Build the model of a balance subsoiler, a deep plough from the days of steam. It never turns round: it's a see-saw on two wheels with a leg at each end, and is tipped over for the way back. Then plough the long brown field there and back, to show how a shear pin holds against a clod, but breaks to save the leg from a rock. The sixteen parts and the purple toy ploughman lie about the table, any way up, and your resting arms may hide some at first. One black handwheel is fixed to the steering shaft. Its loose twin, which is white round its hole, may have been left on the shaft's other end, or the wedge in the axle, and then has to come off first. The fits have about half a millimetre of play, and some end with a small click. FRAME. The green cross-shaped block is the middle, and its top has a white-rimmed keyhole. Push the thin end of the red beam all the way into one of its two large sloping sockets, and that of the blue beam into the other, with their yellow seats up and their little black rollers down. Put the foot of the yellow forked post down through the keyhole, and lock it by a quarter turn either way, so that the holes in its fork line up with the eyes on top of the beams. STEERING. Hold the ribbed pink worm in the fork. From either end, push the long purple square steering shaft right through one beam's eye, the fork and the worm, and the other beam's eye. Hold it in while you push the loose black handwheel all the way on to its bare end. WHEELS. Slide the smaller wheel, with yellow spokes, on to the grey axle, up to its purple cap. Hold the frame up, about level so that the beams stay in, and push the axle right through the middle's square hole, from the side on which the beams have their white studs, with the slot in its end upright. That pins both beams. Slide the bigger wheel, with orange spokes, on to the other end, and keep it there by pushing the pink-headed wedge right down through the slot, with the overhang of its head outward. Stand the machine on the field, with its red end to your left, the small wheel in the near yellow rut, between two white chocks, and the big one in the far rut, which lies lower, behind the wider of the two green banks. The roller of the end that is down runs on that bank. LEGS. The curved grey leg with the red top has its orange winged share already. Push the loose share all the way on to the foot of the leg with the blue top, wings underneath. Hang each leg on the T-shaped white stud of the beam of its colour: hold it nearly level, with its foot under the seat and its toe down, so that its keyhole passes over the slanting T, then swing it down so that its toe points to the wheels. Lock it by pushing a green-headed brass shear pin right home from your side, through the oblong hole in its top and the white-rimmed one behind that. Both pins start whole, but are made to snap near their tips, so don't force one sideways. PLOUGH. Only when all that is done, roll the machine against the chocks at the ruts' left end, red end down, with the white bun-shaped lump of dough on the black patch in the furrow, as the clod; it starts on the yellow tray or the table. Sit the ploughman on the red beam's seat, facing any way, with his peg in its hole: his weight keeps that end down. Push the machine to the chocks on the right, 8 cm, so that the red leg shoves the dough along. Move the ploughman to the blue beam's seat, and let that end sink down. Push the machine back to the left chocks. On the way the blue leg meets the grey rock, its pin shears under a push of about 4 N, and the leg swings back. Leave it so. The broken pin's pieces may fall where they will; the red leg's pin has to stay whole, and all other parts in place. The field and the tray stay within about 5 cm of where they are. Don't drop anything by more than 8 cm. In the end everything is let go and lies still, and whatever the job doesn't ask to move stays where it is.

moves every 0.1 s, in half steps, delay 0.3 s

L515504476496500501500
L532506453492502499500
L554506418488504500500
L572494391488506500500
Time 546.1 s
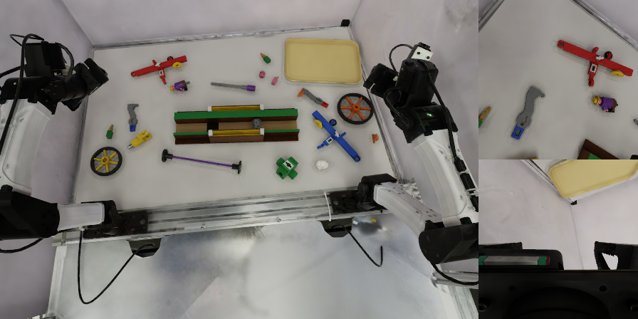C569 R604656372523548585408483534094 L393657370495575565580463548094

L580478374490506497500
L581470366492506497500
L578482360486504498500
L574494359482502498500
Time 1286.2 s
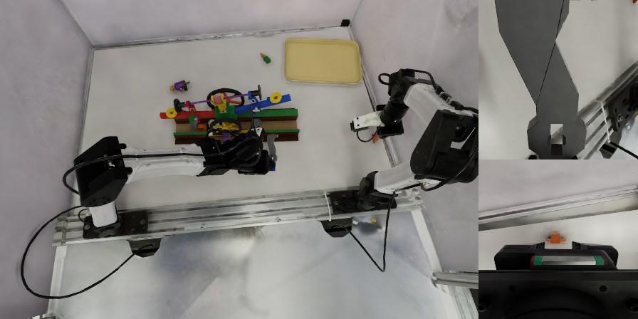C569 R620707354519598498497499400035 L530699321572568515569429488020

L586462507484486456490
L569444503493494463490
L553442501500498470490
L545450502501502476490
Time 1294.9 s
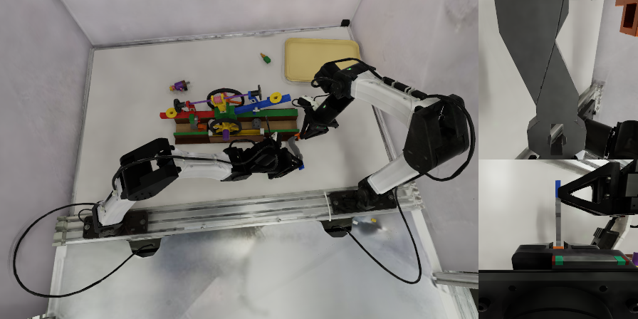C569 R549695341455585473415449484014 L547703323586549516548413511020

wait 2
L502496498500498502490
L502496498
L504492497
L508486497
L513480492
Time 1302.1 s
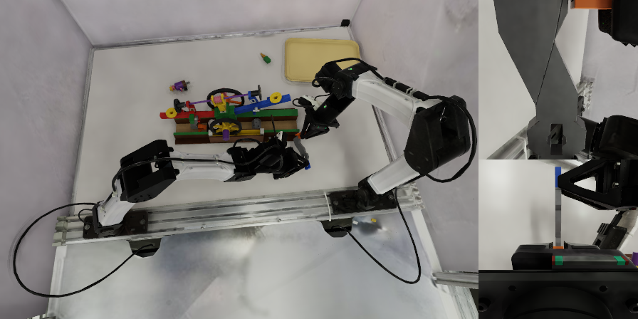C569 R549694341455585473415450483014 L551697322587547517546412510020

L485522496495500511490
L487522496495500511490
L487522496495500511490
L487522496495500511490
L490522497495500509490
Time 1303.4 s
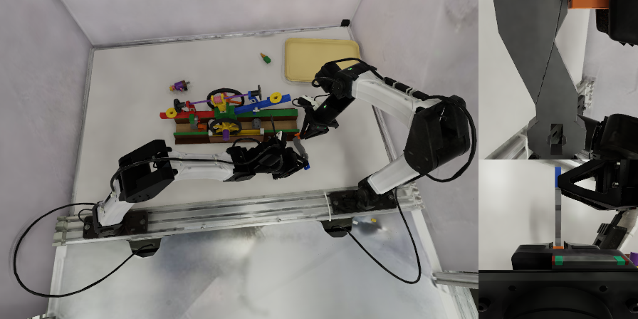C569 R548694341454584472416448484014 L550697321586548516547412510020

L508492503
R496498499 L515480506503500492490
R496496499 L515480506505500491490
R496496499 L515480506505500491490
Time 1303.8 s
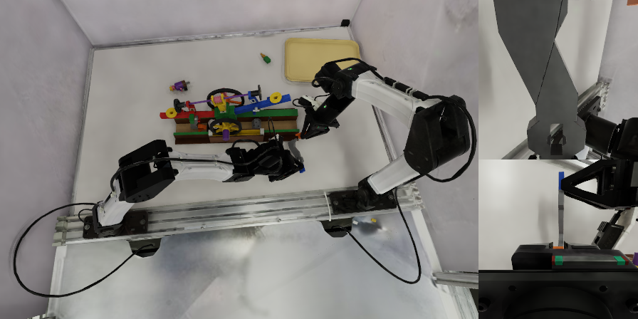C569 R549695342456586473415451483014 L547702320583554515553416513020

R496496499 L517482508503500490490
R496496499 L517486508503500490490
R496496499 L517488508503500490490
R496496499 L517492508501500490490
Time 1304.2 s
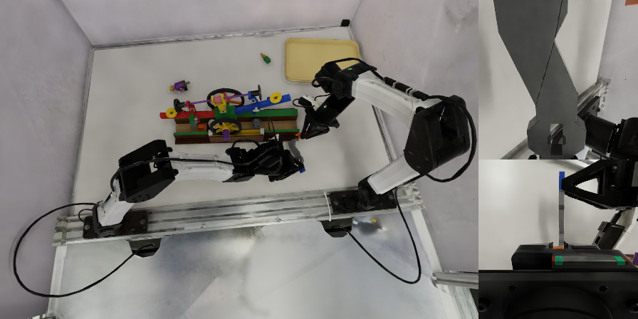C569 R549695342456586473415451483014 L548702321583553515552416513020

R496496499 L517492508501498490490
R496498499 L519488508500498488490
R496498499 L517490508503500490490
L517490508503500490490
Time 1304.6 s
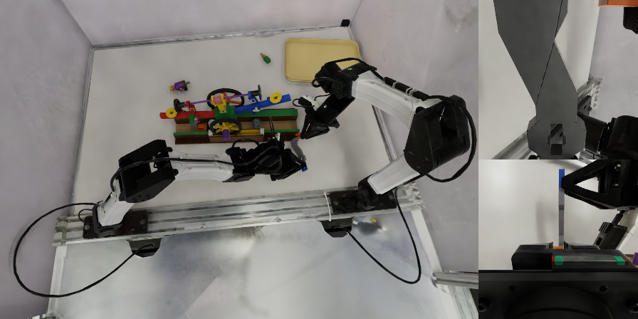C569 R549695342456585473415450483014 L549699321585550516549414512020

L515490508505500491490
L515492506505500491490
L515492506505500491490
L511498507503500496490
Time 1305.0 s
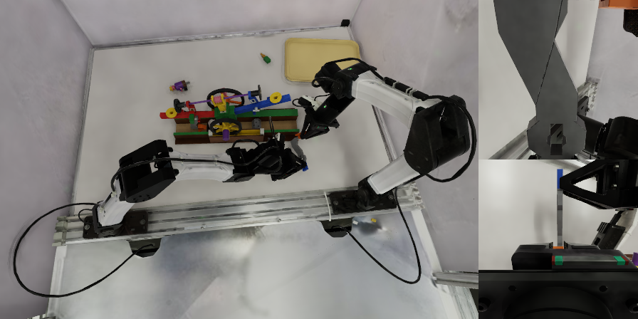C569 R549695341455585473415450484014 L549699321586549516547413514020

L507504505
L506504503
L504502503
hold
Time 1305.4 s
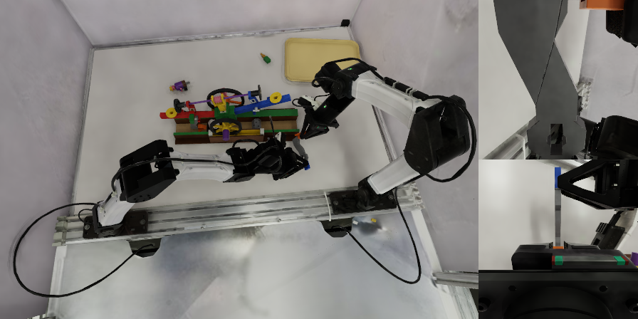C569 R549694341455585473415450484014 L551698322587546517545411513020

hold
R498498498
R498498498
R498498498
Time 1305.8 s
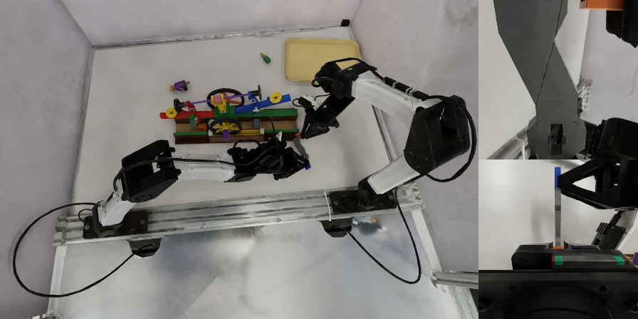C569 R549695342456586474415451483014 L551698322587546517544411513020

R498498498
R498498498
R498498498
R498498498
R498498498 L504486499502502498490
R497500496 L508472499503502496490
R496502497 L514454500505504491490
R496502497498498500490 L520436501508504487490
R496504497 L525418503512504482490
R495506495 L531400502515506476490
R495508495 L533386504518506469490
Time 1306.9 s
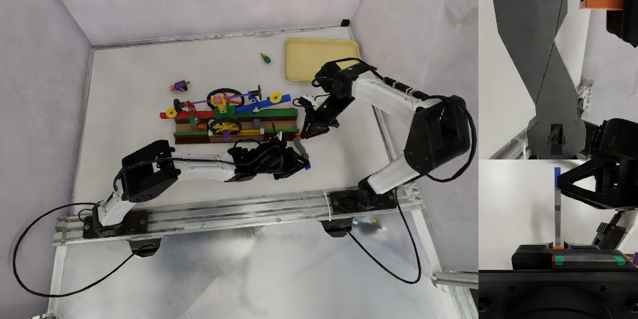C569 R549695342456586474415451483014 L551698322587547517546412513020

R497510492 L533376502520506465490
R497510492 L533376502519506463490
R495510493 L533376502519506463490
R497506494 L527402502514504472490
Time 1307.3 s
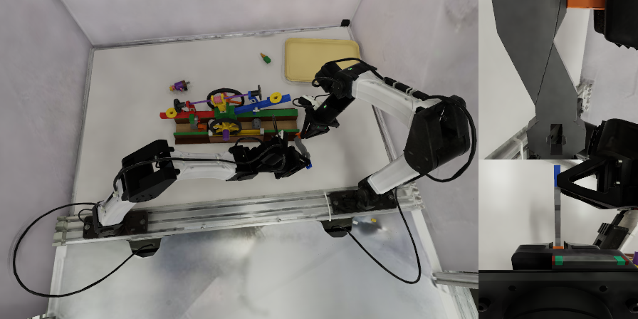C569 R549695342455586474415450483014 L552697322586548517546412512020

R497504494 L520422501511504478490
R497504496 L518438502508504483490
R497502496 L516446502508502485490
R497502496 L512456500506502487490
R497500496 L510464501505502489490
R497500496 L508472499503502492490
R497500496 L506476499503502494490
R497500496 L504482499501502496490
R497498496 L502488498500502498490
R497498496 L500494498
L499498496498500500490
R498498498 L499498496
L499498496
R498498498
R498498498
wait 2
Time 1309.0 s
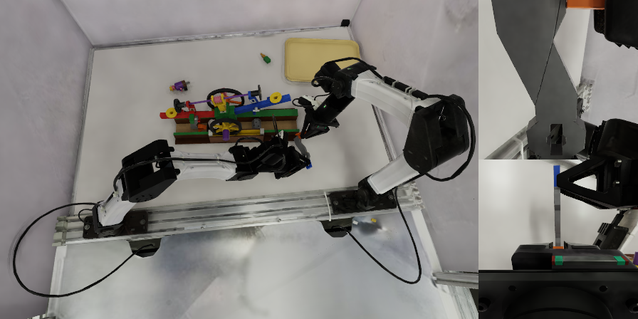C569 R549695342456586473415451484014 L552697322586548517546412512020

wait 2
R499506496500498498518 L504486499503502496490
R499516496499496492518 L512474500507504491490
R500508498499498496517 L506486499503502496490
R512502513505504495500 L496506499498500502490
R522488525508504497500 L494512497
R531478532508500497500 L494514497
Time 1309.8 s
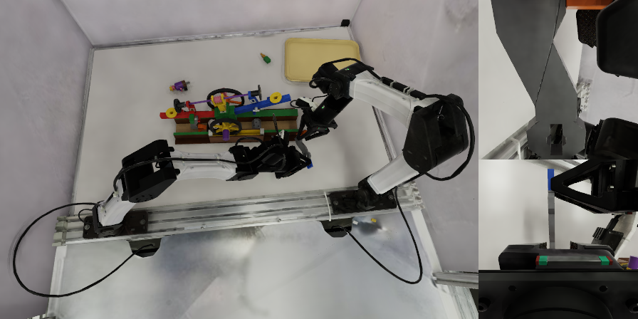C569 R547695340455584469416449483031 L553696322587547517545412511020

R524462557527480508500 L494514497
R513452581549462520500 L489522495497500506490
R495452598573436531500 L478508499517502508490
R485450611590420538500 L468492502536504509490
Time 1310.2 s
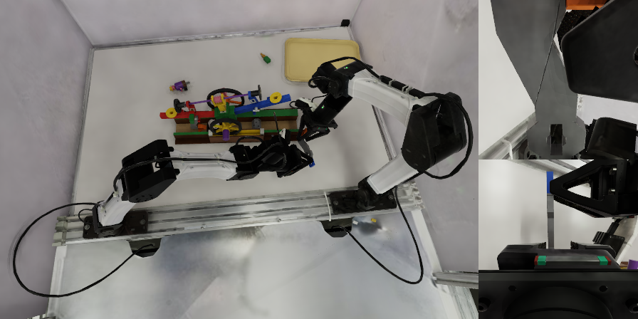C569 R548693339456583467416448482032 L554693323588544518543410510020

R473448615601408543500 L446482507565506518490
R470446623609402544500 L434472507588508525490
R464446622615400543506 L425446510607508528490
R472454609615400531506 L415422531621500528490
